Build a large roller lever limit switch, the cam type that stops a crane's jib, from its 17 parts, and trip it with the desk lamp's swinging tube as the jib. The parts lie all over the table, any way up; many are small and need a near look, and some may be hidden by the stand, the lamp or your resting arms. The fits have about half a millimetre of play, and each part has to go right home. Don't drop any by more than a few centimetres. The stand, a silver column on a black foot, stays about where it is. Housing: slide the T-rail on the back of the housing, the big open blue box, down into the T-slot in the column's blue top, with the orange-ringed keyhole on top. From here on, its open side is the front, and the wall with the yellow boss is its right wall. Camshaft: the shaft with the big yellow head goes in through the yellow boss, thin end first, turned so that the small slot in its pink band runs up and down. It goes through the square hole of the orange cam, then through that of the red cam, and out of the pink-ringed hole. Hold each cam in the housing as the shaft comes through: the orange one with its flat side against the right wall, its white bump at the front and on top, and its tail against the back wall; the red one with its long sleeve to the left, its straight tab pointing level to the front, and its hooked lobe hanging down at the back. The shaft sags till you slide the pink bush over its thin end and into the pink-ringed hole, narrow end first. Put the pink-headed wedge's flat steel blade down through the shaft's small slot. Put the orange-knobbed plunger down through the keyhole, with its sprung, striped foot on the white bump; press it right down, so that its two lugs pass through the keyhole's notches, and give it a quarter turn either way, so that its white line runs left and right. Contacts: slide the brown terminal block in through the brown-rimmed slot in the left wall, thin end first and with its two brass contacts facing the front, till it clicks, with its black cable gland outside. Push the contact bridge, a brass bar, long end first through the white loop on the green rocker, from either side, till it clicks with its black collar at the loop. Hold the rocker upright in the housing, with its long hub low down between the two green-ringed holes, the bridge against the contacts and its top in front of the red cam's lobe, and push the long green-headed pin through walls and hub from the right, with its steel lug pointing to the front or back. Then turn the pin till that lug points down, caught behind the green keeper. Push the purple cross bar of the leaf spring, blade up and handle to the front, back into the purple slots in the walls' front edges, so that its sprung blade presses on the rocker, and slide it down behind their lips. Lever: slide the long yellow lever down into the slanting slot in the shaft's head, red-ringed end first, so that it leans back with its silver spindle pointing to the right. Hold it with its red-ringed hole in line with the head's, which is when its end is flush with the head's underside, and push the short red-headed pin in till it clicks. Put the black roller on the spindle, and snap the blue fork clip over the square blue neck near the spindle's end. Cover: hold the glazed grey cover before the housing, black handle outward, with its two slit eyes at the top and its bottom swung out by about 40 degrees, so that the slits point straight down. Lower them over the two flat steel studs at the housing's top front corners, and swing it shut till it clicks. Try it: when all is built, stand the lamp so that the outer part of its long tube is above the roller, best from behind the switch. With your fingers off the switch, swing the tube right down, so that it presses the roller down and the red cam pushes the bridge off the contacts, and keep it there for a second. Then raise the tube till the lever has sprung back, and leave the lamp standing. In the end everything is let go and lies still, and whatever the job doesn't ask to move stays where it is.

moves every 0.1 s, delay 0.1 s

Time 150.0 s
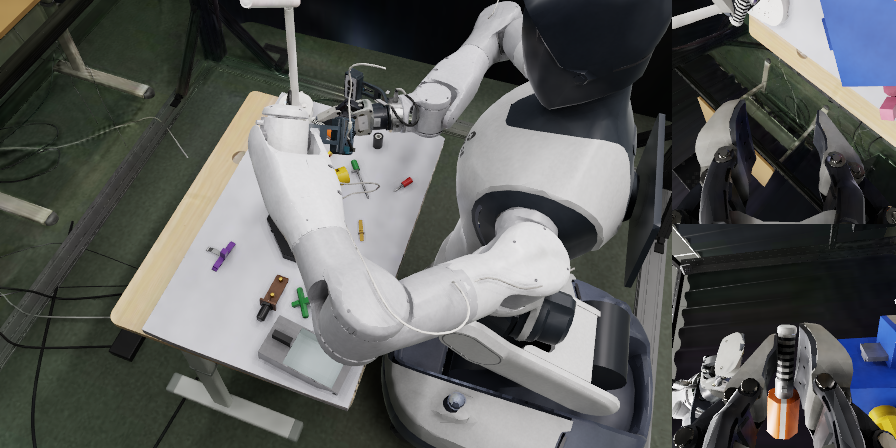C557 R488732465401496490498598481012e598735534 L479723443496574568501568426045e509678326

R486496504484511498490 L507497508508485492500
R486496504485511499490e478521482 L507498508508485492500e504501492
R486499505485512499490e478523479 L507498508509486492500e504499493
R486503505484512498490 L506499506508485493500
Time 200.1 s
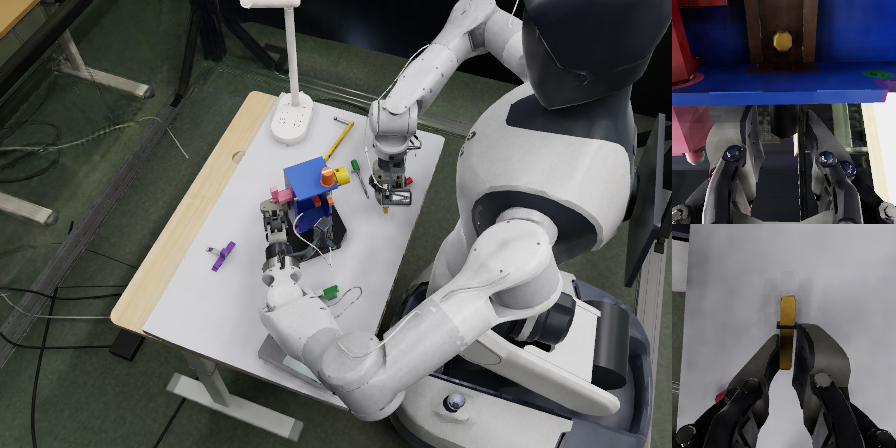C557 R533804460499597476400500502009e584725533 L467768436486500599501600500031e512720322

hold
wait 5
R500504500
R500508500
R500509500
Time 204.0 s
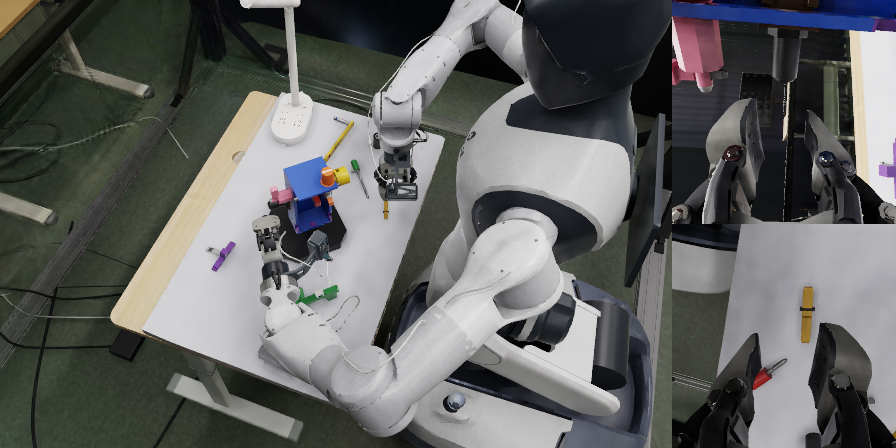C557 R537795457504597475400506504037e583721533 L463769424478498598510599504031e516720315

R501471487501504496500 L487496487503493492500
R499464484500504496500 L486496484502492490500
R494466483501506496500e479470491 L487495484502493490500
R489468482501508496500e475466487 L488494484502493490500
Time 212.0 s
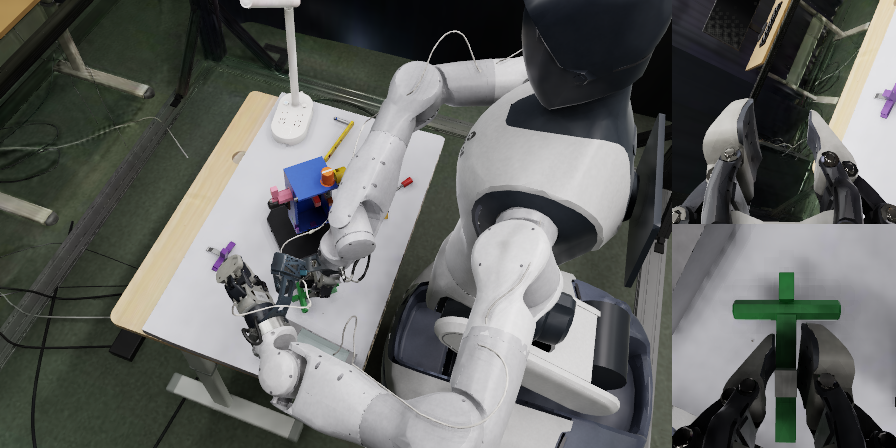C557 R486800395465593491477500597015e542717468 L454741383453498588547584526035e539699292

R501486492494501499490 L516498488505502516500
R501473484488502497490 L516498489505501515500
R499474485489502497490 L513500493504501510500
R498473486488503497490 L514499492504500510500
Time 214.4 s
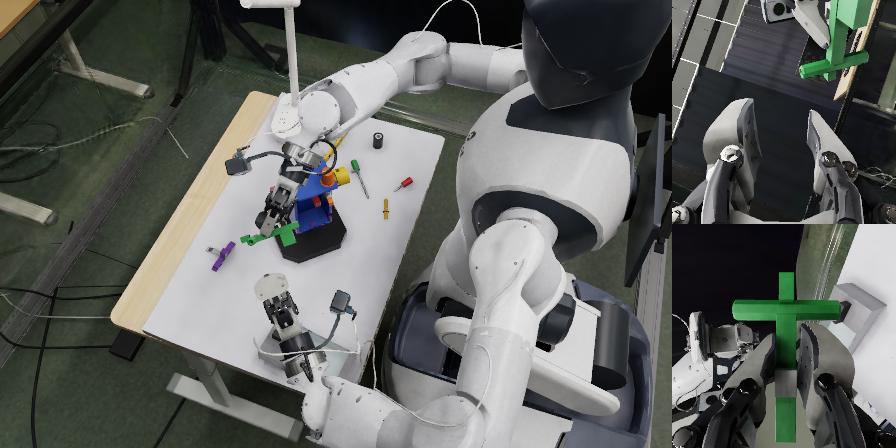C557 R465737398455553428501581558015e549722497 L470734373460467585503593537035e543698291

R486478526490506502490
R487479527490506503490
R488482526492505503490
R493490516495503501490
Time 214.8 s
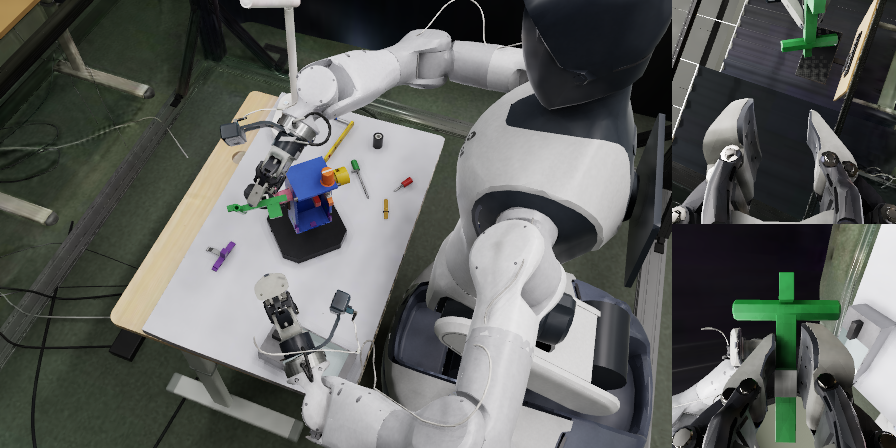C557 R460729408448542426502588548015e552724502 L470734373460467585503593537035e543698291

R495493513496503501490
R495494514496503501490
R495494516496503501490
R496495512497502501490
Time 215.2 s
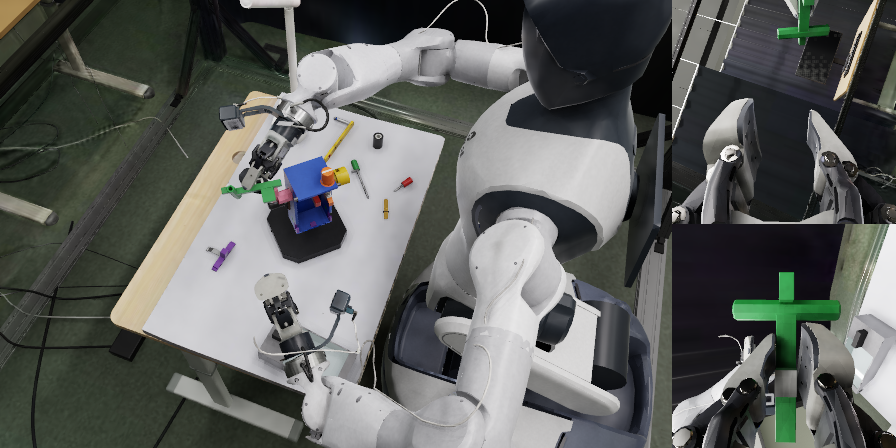C557 R457725415444536426503591542015e554726506 L470734373460467585503593537035e543698291

R497497509497502501490
R498497507498502501490
R498498506498501501490
R498498505
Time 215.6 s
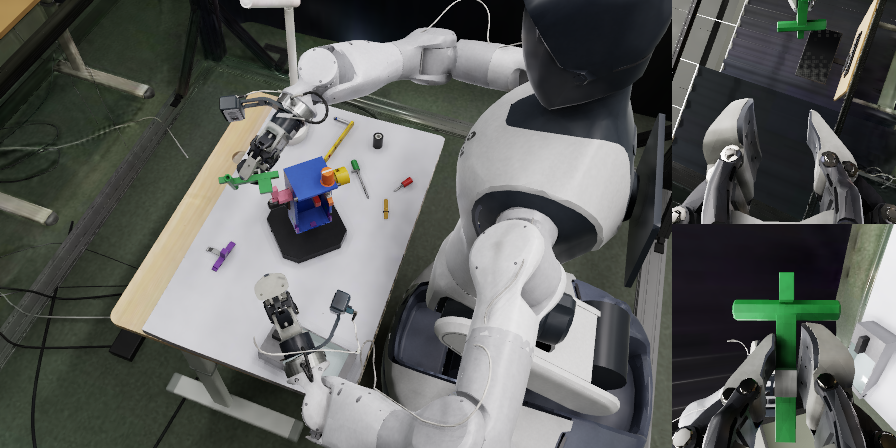C557 R456724418442533426502592540015e555727507 L470734373460467585503593537035e543698291

R498499506498501500490
R498499506
R499499504
hold
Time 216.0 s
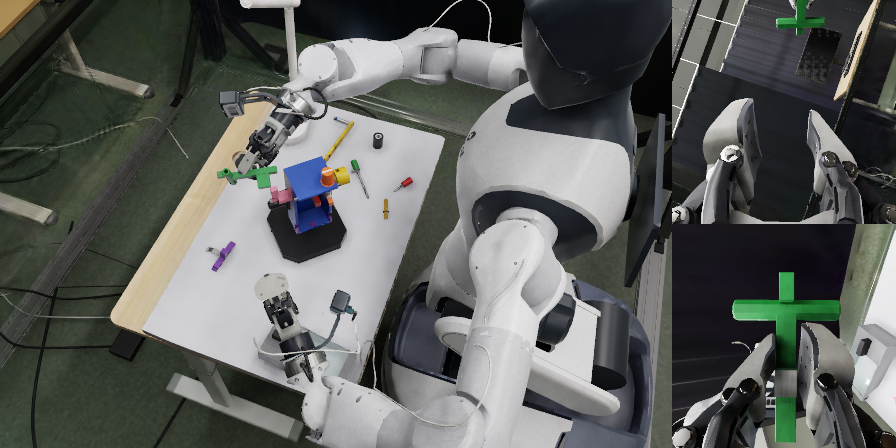C557 R455723420441532426502592538015e556727508 L470734373460467585503593537035e543698291

hold
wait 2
L497494514500501500500
L495489528499502499500
L495484530
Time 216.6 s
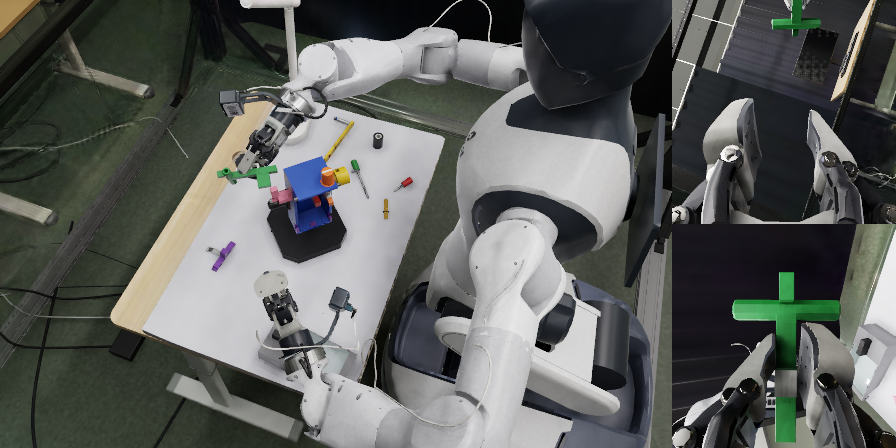C557 R455723420441532426502593538015e556727508 L470734378460469587504594535035e542698291

L496486530500502500500
L496490534
L497490532500501500500
L499490532
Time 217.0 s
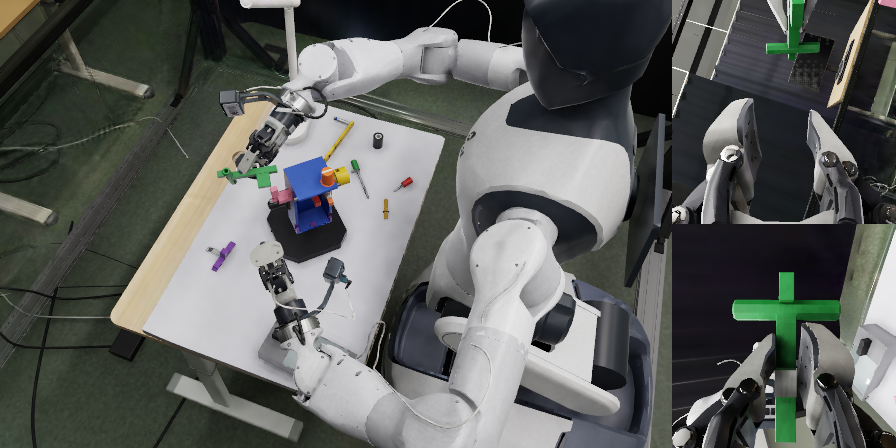C557 R455723420441532426502593538015e556727508 L468731389461471587506594534035e539700293

L499490532
L500490531
L500492518
L501495514501499501500
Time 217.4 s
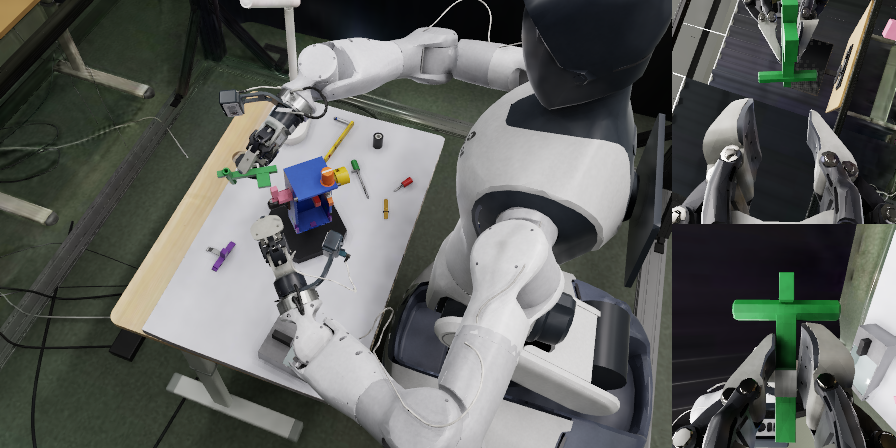C557 R455723420441532426502593538015e556727508 L468728401462471588506594534035e534703295

L500497515502498501500
L502496516
L502497512501500501500e497510503
L501498509e499510502
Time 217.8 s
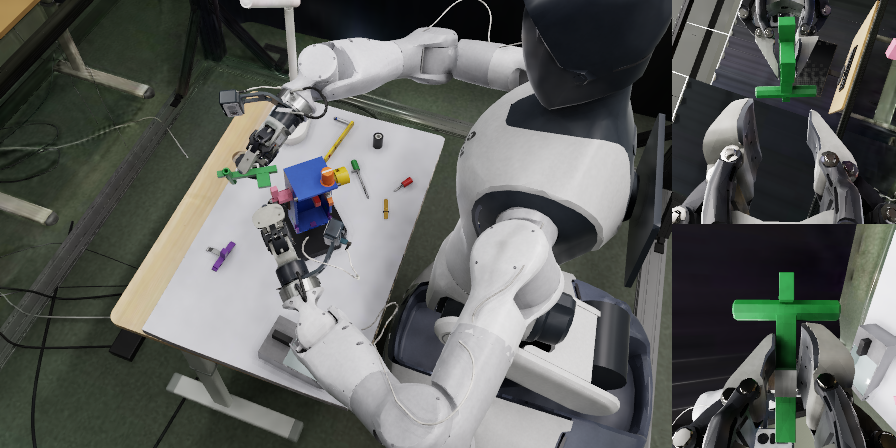C557 R455723420441532426502593538015e556727508 L468727406461469587504594535035e532706297

L500498507502499501500
L500498507
L500498507
L500498507501499500500
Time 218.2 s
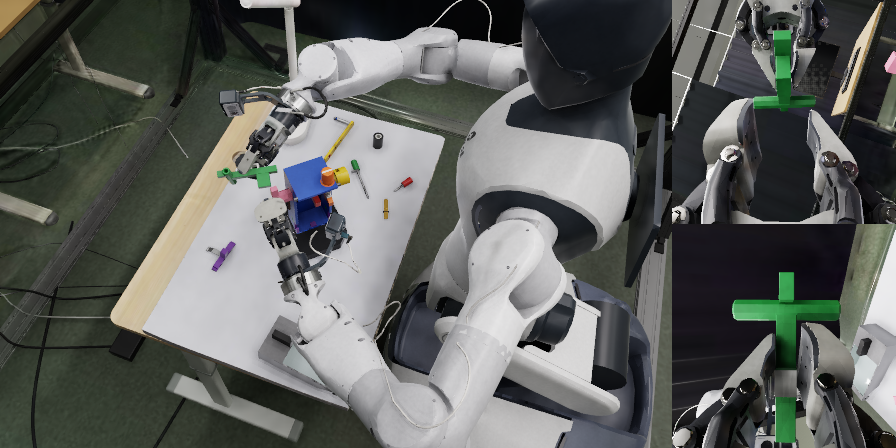C557 R455723420441532426502593538015e556727508 L469727409461468586503593536035e531708298

L500498506
L500497504
L500497501
L500498500
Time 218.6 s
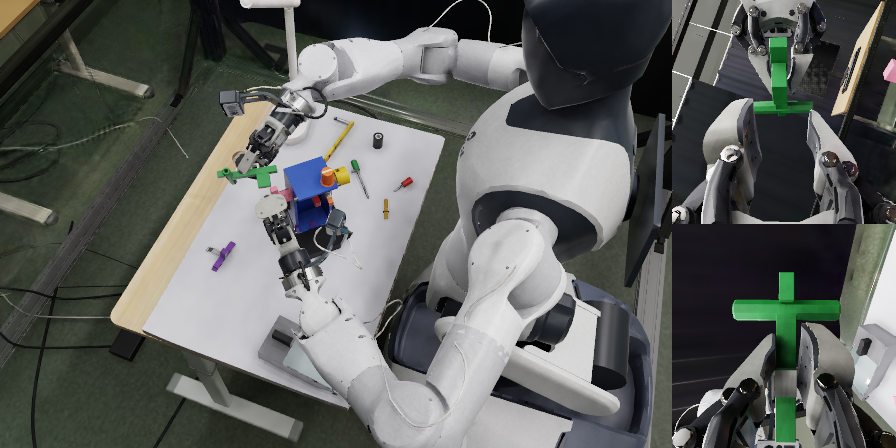C557 R455723420441532426502593538015e556727508 L469727411460467586503593537035e530709298

L499498500
L499498499
L499498499
L499498500
L499498500
L499498500
L499498500
L499498499
L499498499
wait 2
L497496505500499500494
L495495510500499500494
L498495510
L498496508
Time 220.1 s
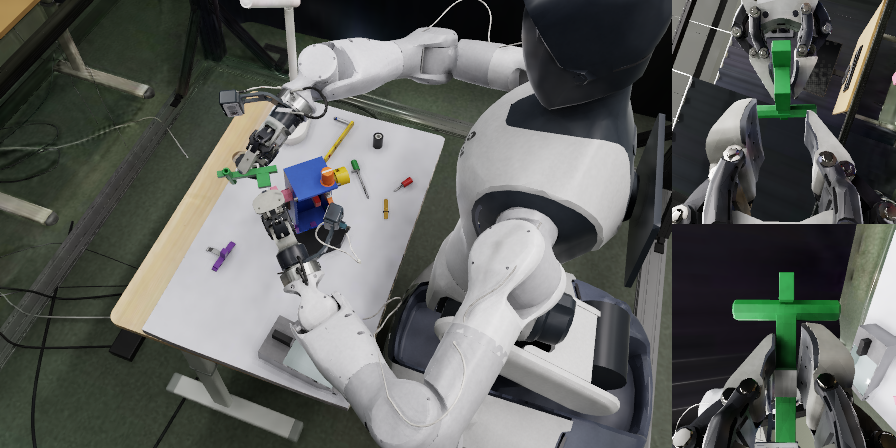C557 R455723420441532426502593538015e556727508 L467726413459467585503593537031e529710299

L496497507
L497497508
L498498505
L498498505
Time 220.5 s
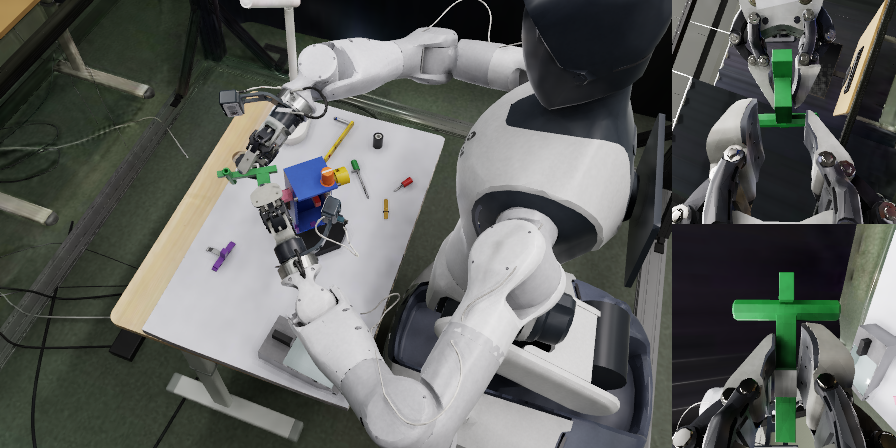C557 R455723420441532426502593538015e556727508 L466725416459467585503593537030e528711301

L497498506e500508502
L498498506e500509502
L498499503
L498500502
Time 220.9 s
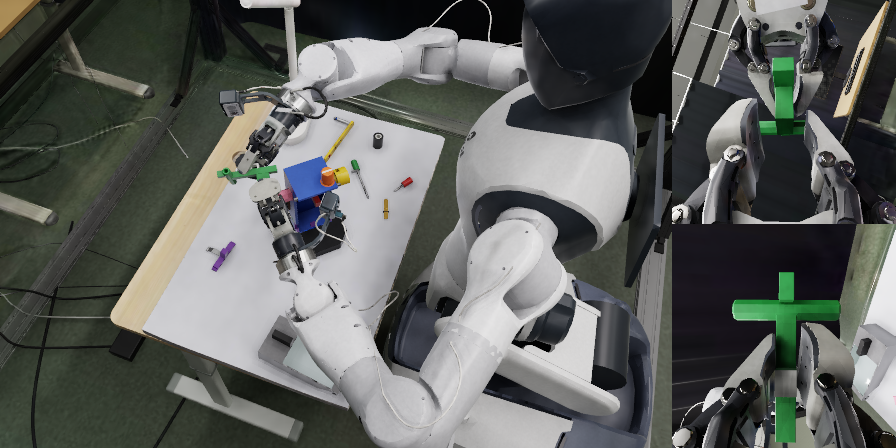C557 R455723420441532426502593538015e556727508 L465724418460467585503593537030e527713301

hold
hold
L500500500500500500470
L500500500500500500470
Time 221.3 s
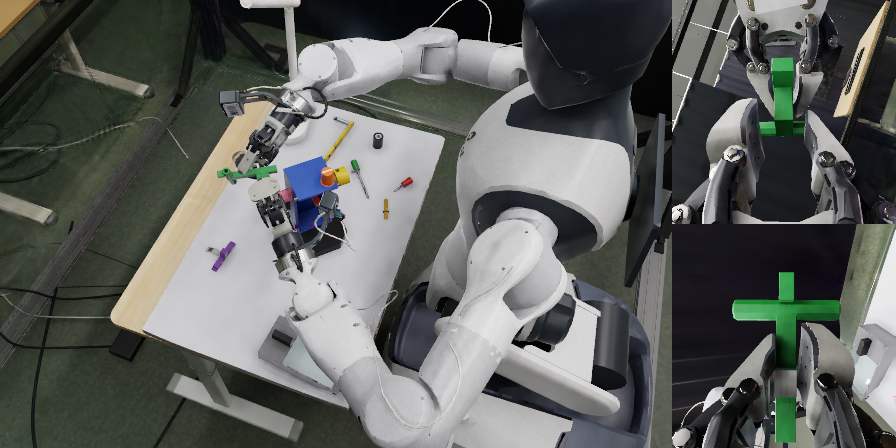C557 R455723420441532426502593538015e556727508 L465724418460467585503593537019e527713301

L500500500500500500481
L500500500500500500488
L500500500500500500488
L500500500500500500488
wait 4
R500500500500501500514
R500500500500501500512
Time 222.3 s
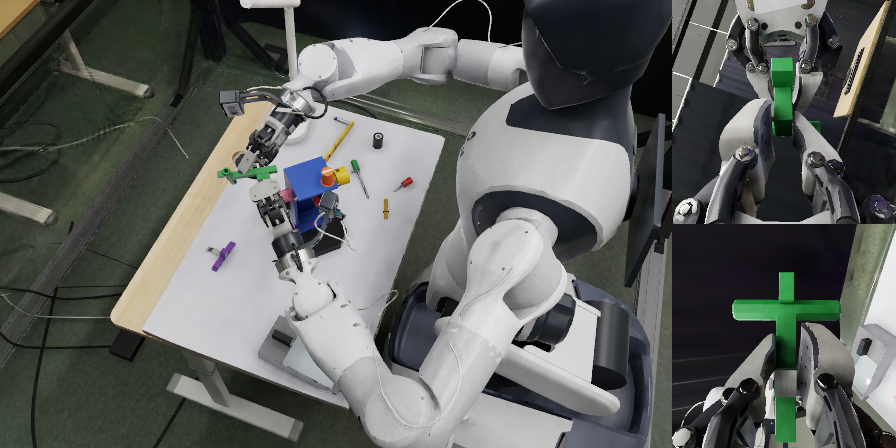C557 R455723420441532426502593538015e556727508 L465724418460467585503593537012e527713301

R500500500499500500510
hold
hold
hold
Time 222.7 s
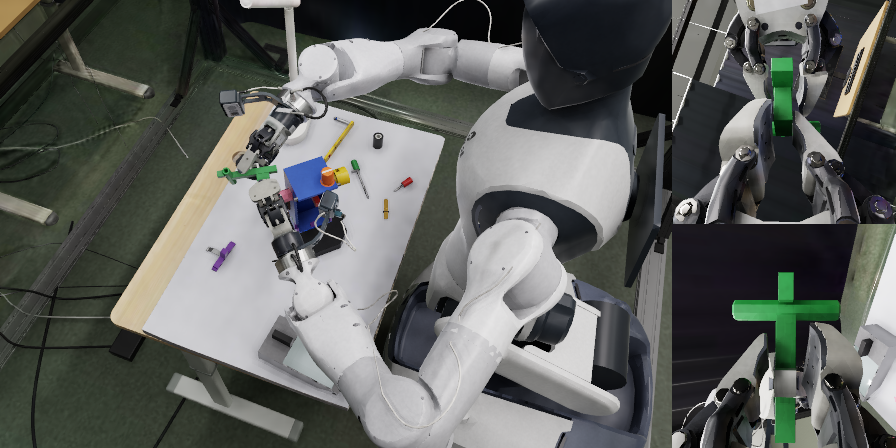C557 R455723420441531426502593537025e556727509 L465724418460467585503593537012e527713301

hold
R504498506
R508496511
R507496508
R507497505
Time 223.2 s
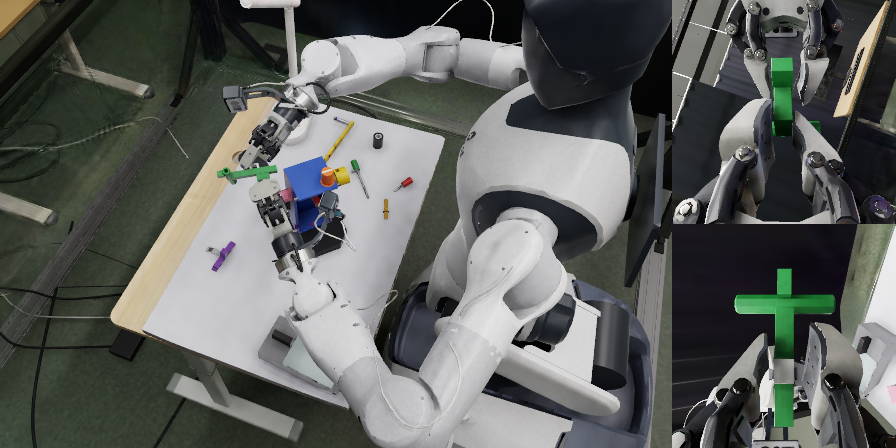C557 R457722423440531426502593537025e558728510 L465724418460467585503593537012e527713301

R507498506
R506497507
R505497505
R506497504
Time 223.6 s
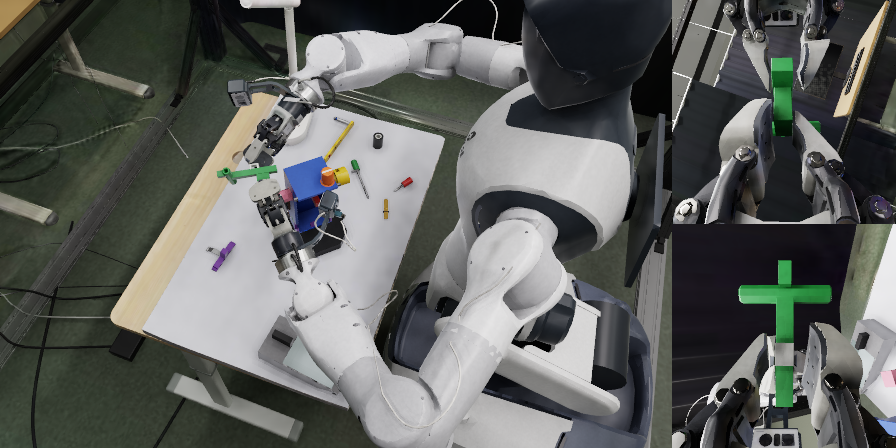C557 R459721425440531426502593537025e559728513 L465724418460467585503593537012e527713301

R505498505
R505498505
R504499504
R502499501
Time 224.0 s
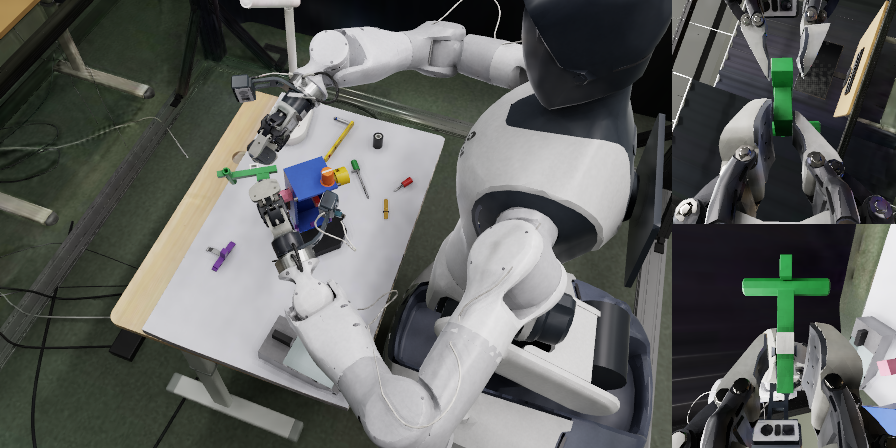C557 R461720428440531426502593537025e561727515 L465724418460467585503593537012e527713301

hold
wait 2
R510494509505496503509
R519487520509492507509
R516485523508493507505
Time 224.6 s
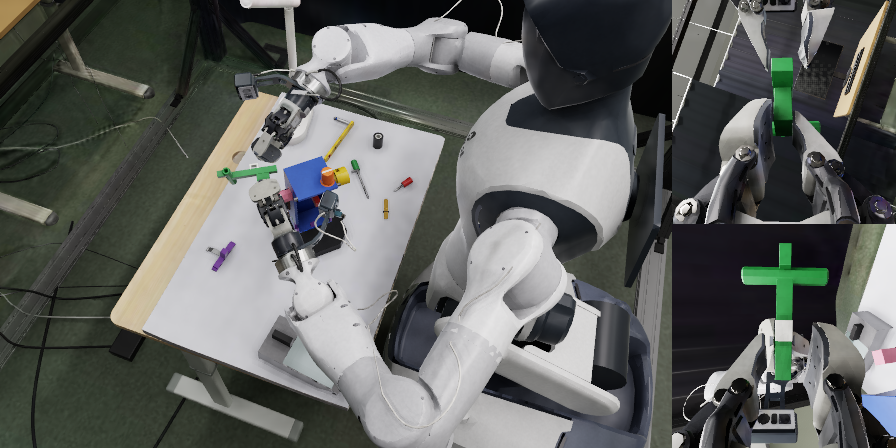C557 R465718431444533424496591542033e563725518 L465724418460467585503593537012e527713301

R518491520509492507500
R523495520512489508500
R525498521513488509500
R525500518513488509500
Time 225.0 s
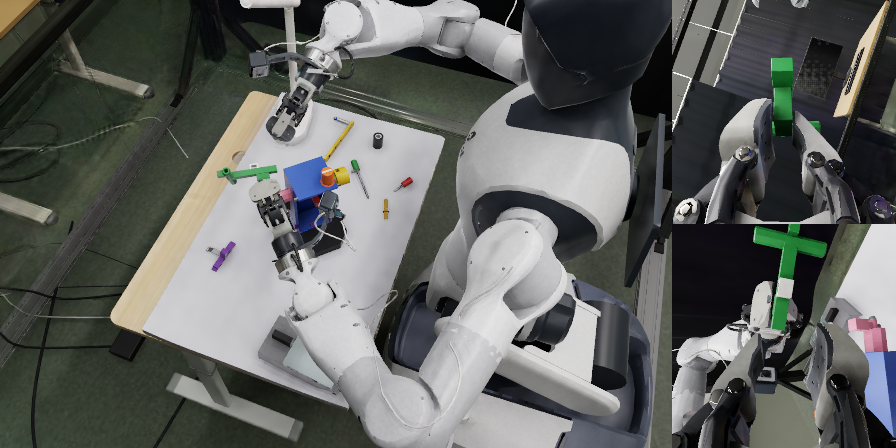C557 R473715439451538422479582553033e568719524 L465724418460467585503593537012e527713301

R525505515514487508500
R525506514514487507500
R525509512513487506500e508496506
R524510511513487506500e507498505
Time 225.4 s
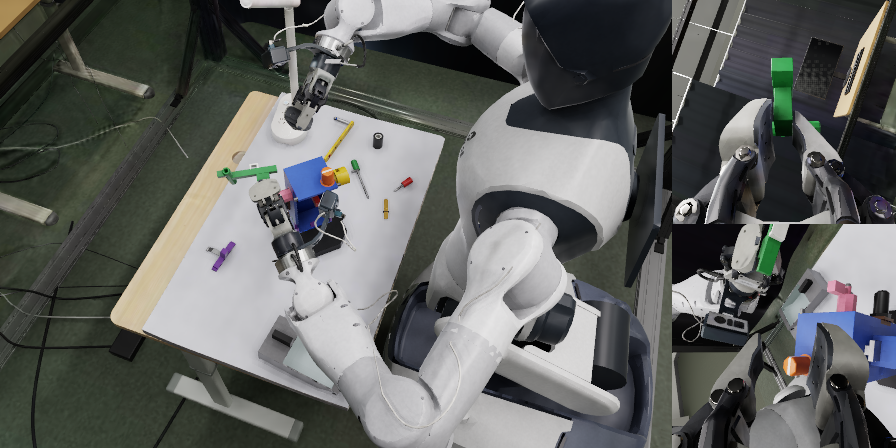C557 R483718444461548421463570561033e572715528 L465724418460467585503593537012e527713301

R524512509512486506500
R524513508513486506500
R524517507514487505500
R523518506514487505500
